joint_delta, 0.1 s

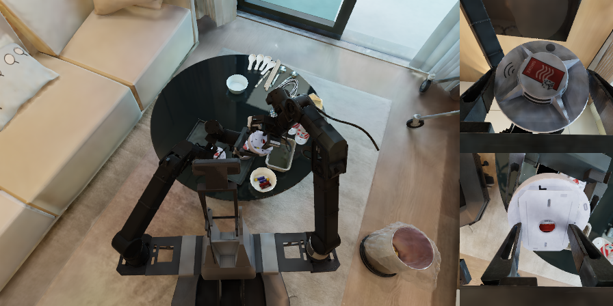R joints 25 111 -116 72 11 -59, 336 -147 314, 6 34 -94, 99 -11 3, 51. L joints -37 149 -92 -85 -73 157, 341 -132 274, -39 -90 18, 91 -41 -10, 95. Camera -144 -14 1129, 47 -1 -88, -2 -100 0

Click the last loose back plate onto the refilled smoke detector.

R502493540466501502459 L499497500500503499459
